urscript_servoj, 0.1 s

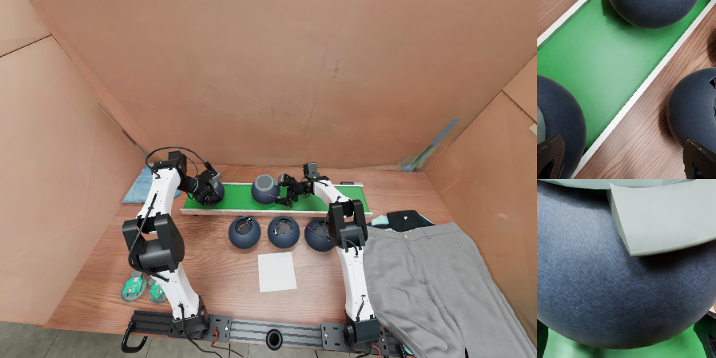R joints 12 146 117 -31 -56 -61, 522 7 77, 10 87 -48, 99 -7 10, 94. L joints 16 112 102 -69 34 60, 422 263 189, 30 -51 -81, -77 -63 11, 75. Camera -46 13 850, 64 5 -76, 6 -100 -1
servoj([0.2115, 2.5417, 2.0337, -0.5359, -0.9787, -1.0608]) # right
rq_move(0) # right
servoj([0.2783, 1.9595, 1.7838, -1.2058, 0.5987, 1.0470]) # left
rq_move(52) # left

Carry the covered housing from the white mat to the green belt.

servoj([0.2647, 2.5519, 2.0230, -0.4943, -0.9897, -1.0118]) # right
servoj([0.3317, 1.8593, 1.6557, -1.1998, 0.5344, 0.9480]) # left
rq_move(54) # left
